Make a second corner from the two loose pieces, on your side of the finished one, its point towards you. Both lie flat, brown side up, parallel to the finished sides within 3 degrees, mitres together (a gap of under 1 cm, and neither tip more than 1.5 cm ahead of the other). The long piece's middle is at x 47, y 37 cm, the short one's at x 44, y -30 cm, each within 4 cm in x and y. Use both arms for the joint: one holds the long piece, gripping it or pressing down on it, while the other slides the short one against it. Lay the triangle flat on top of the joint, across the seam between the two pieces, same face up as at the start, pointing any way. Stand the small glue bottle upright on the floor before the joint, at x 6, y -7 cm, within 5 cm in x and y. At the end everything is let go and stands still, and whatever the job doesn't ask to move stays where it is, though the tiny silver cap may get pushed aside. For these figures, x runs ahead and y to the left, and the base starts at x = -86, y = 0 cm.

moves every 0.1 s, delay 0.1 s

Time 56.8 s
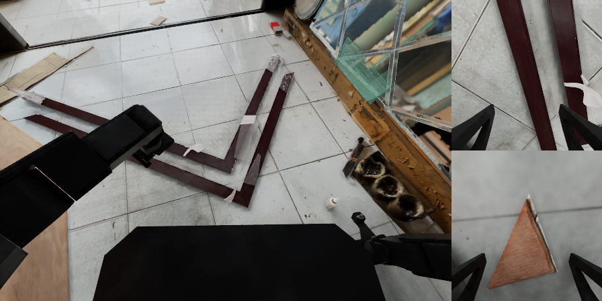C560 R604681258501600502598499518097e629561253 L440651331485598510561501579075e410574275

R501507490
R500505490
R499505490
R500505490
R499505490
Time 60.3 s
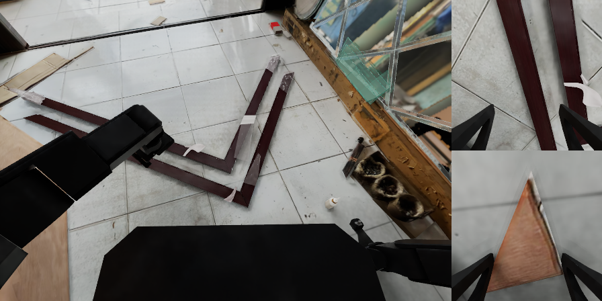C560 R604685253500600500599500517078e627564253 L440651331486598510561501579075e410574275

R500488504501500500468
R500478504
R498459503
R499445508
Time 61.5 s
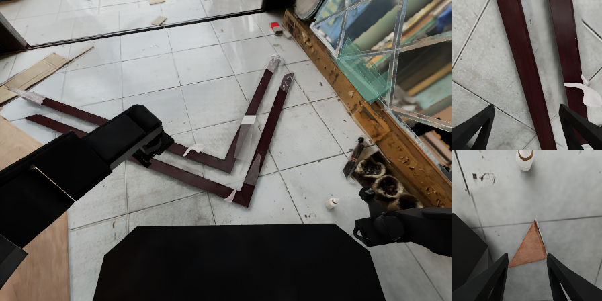C560 R600658266500600499598500518044e637545254 L440651331486598510561501579075e410574275

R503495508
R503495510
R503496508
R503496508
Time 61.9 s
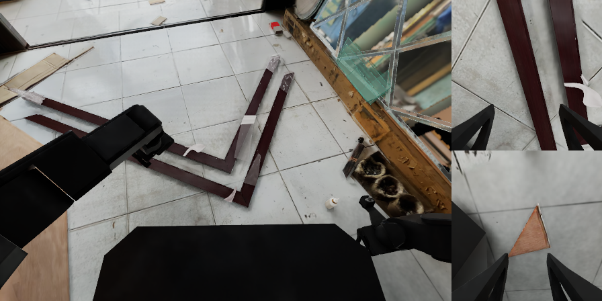C560 R600659262501600494598500518044e637545254 L440651331486598510561501579075e410574275

R505502504502501500511
R507509498503501500511
R511521487502503499526
R513530476500504499521
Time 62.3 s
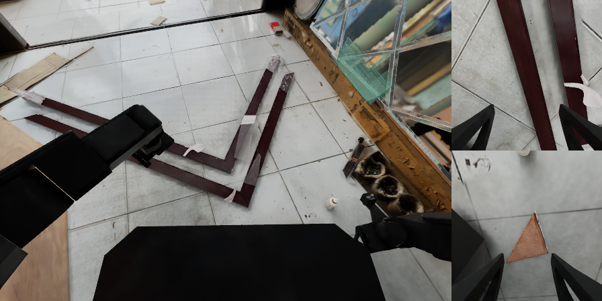C560 R602660264500600500599500517059e637546253 L440651331486598510561501579075e410574275

R510534474500503499528
R507534480501503500518
R505532486500502500516
R506531489499502499508
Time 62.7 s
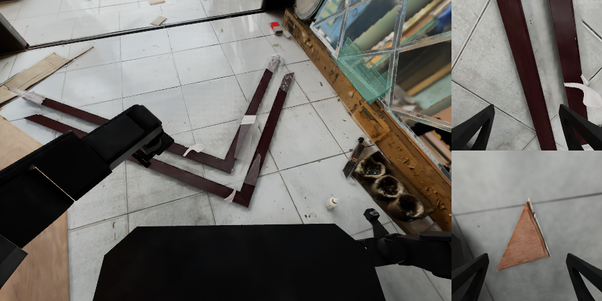C560 R606671257500600502599500513092e634552251 L440651331486598510561501579075e410574275

R502527495
R500525496
R500518498
R500513497
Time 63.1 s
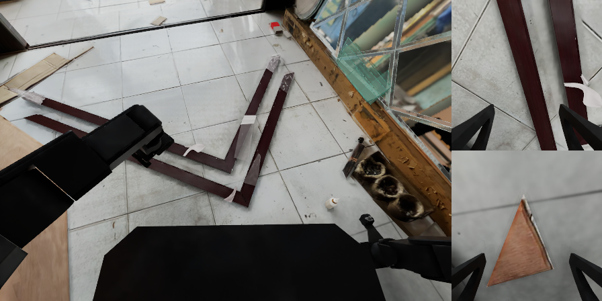C560 R607680256501600502599499512097e631559252 L440651331486598510561501579075e410574275

R499508497
R498506496
R495504496
R495504496
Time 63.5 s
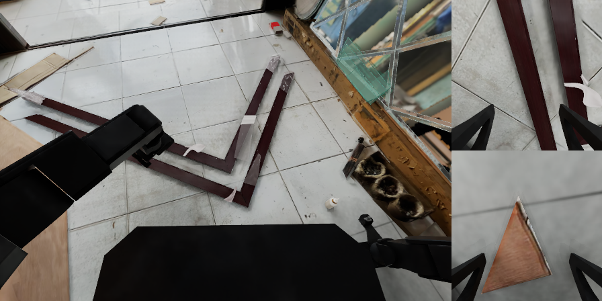C560 R608682256501600502599498512097e630561252 L440651331486598510561501579075e410574275

R495504496
R495504496
R497503497
R499502498
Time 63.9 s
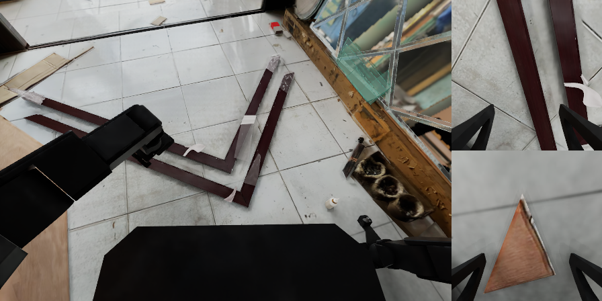C560 R607683255501600502599499512097e630561252 L440651331486598510561501579075e410574275

hold
hold
hold
hold
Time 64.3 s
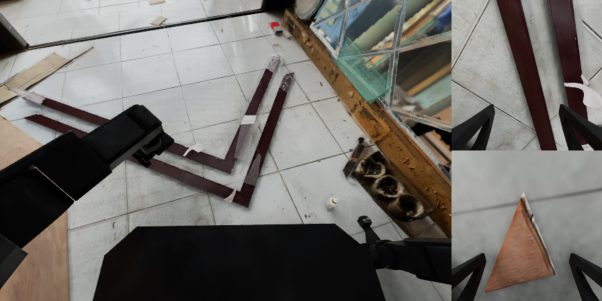C560 R607683255501600501599499512097e630561252 L440651331486598510561501579075e410574275

hold
R499493499
R499485499499500499500
R494492494
R494504492
R496510494
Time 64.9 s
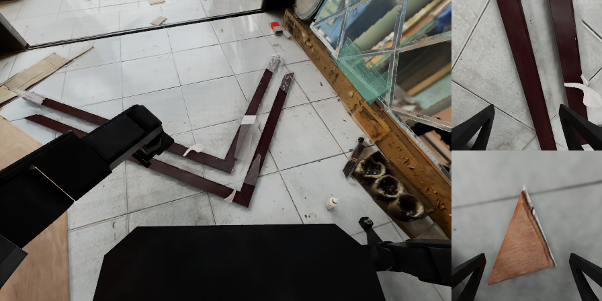C560 R607681253502600501599498511097e630560251 L440651331486598510561501579075e410574275

R497513494
R500508499
R503503500
R502501499
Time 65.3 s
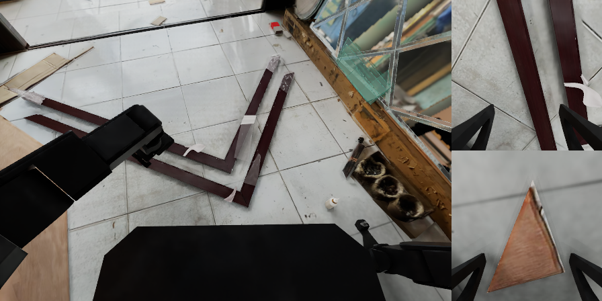C560 R606684252501600501599499511097e629563251 L440651331486598510561501579075e410574275

hold
R502500499
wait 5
R501501500499499501500
R502501500
R506503502
R505504500
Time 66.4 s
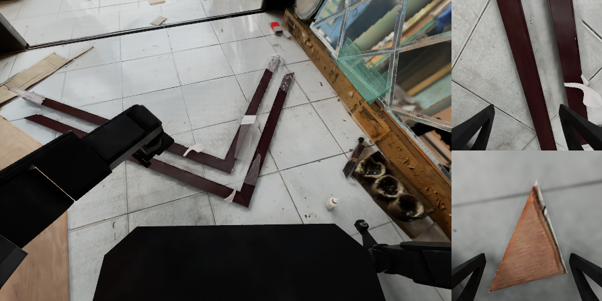C560 R605684252500600500599500512097e629563251 L440651331486598510561501579075e410574275

R503505501
R500505501
R499504500
R496503500
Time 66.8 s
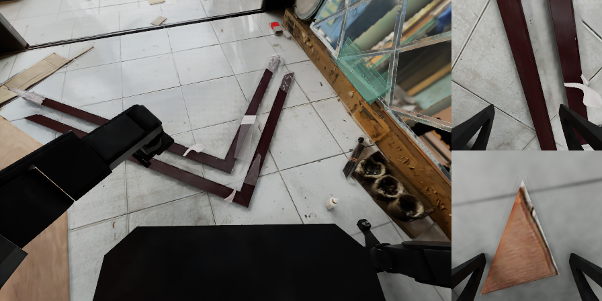C560 R608685252501600500599498511097e629563251 L440651331486598510561501579075e410574275

R495503500
R495503500
R495503500
R496502500
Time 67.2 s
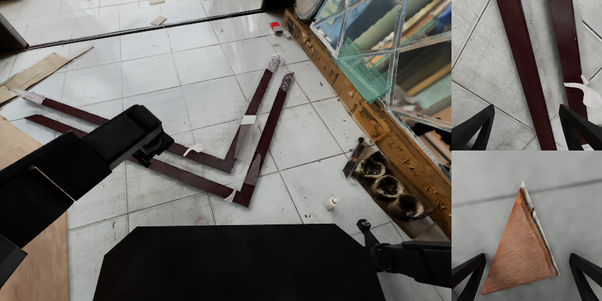C560 R607685253501600500599499512097e629563251 L440651331486598510561501579075e410574275

R498502499
hold
hold
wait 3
R500501500500500500481
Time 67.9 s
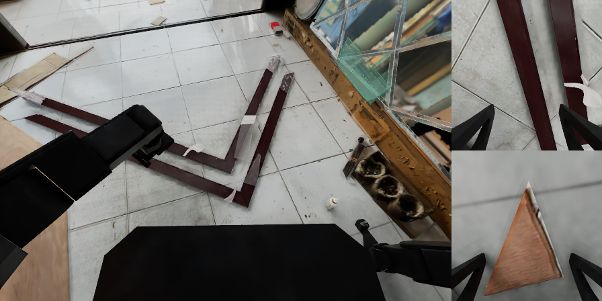C560 R606685252501600500599499512097e628564252 L440651331486598510561501579075e410574275

R500501500500500500481
R500501500500500500460
R500501500500500500468
R500501500500500500473
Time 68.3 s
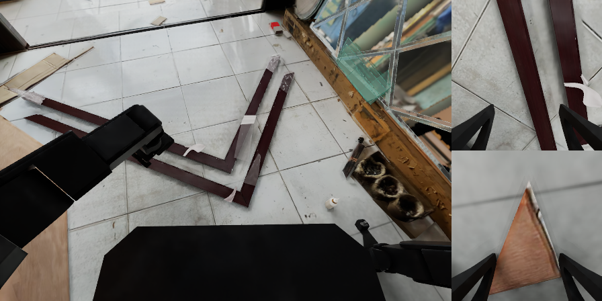C560 R606685252501600500599499512072e628564252 L440651331486598510561501579075e410574275

R500501500500500500473
R500501500500500500473
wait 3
R500490500
R500479500
R499459500
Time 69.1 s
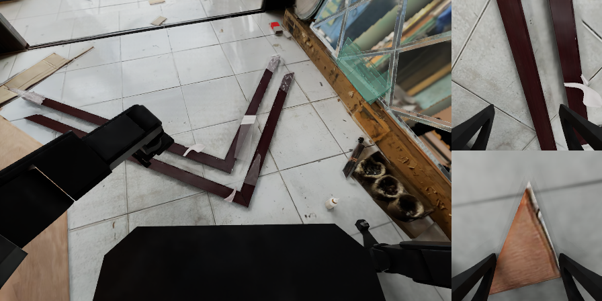C560 R606684252501600500599499512072e629562251 L440651331486598510561501579075e410574275

R501445505
R496444516
R489451521502499503490
R484464536502497503490
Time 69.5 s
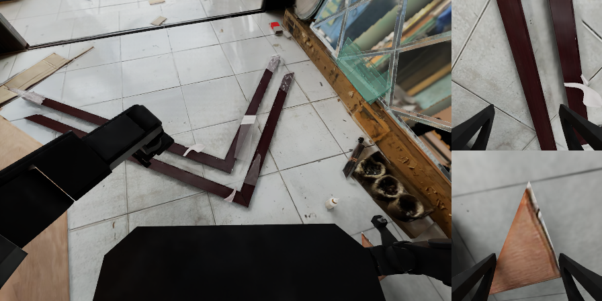C560 R608666252503600498599497511072e637549250 L440651331486598510561501579075e410574275

R483472547502497503490
R485482564504497502490
R483490572504496501490
R474496579505496501490
